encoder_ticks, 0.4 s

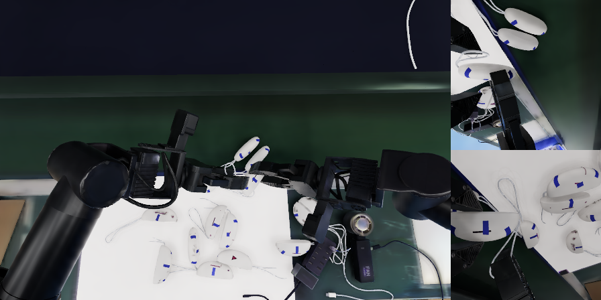R joints -10 -57 60 -102 54 -19 12, 234 -82 105, 18 70 -69, 41 58 70, 41. L joints 7 21 -20 -112 46 72 -15, 220 -27 135, -2 -77 -64, -40 -58 71, 53. Camera 165 19 752, 20 -3 -98, -2 -100 2
1932,1396,2732,887,2663,1827,2185,41,2130,2284,1825,769,2567,2871,1879,53

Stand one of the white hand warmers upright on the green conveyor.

1933,1395,2733,884,2664,1828,2184,30,2126,2293,1816,771,2575,2866,1887,52
